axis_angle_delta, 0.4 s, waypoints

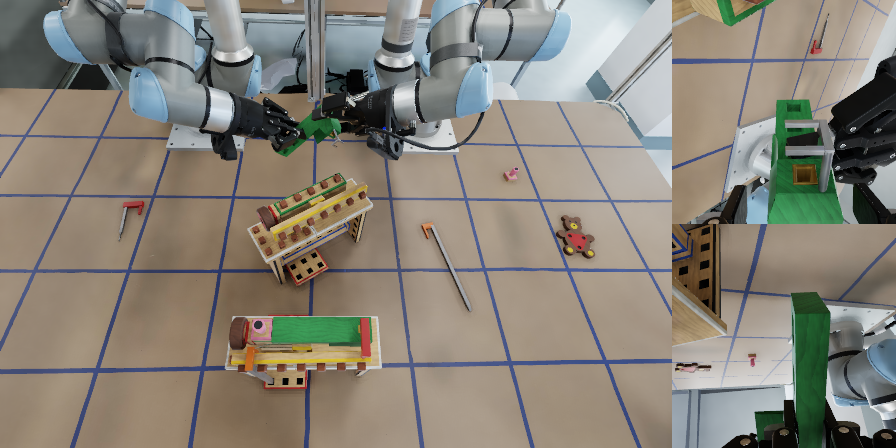R 332 -22 295, -32 78 -54, -94 -33 9, 17. L 339 31 327, -31 -79 -53, 28 -61 74, 73. Camera 869 24 809, -50 5 -87, 2 100 4

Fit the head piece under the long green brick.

right position: 0.0 0.0 0.0; gripper: 0.0
left position: 0.0 0.0 0.0; rotation: 0.23 -0.97 0.07 0.1; gripper: 0.5
